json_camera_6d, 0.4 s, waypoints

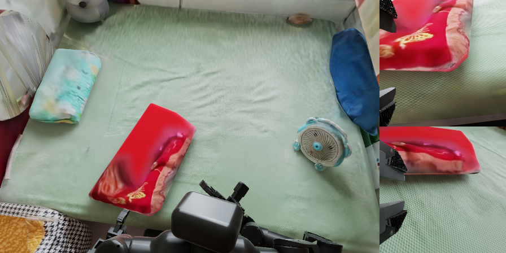R 76 280 1211, -39 -31 87, 63 59 50, 33. L -286 420 1177, 19 -31 93, -20 92 35, 82. Camera 1344, 2 -44 -90
{"right": {"position": [0.076, 0.280, 1.211], "rotation": [0.671, -0.741, 0.035, 0.630, 0.594, 0.500], "gripper": 0.033}, "left": {"position": [-0.286, 0.420, 1.177], "rotation": [0.962, 0.252, -0.107, -0.201, 0.916, 0.349], "gripper": 0.082}}

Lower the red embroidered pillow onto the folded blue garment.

{"right": {"position": [0.075, 0.281, 1.211], "rotation": [0.671, -0.741, 0.035, 0.631, 0.594, 0.499], "gripper": 0.035}, "left": {"position": [-0.286, 0.412, 1.175], "rotation": [0.962, 0.254, -0.102, -0.201, 0.907, 0.369], "gripper": 0.082}}
